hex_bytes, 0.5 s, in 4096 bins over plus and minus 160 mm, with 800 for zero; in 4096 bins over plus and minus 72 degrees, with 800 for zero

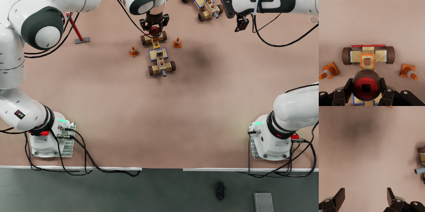R 357 938 726, 0 100 0, -23 0 97, 77. L -25 992 727, -1 100 2, 97 0 24, 52. Camera 1123, 0 95 31, 100 0 0

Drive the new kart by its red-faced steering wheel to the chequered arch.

80080080080080080020F80B8057B27FE7EF807DFC
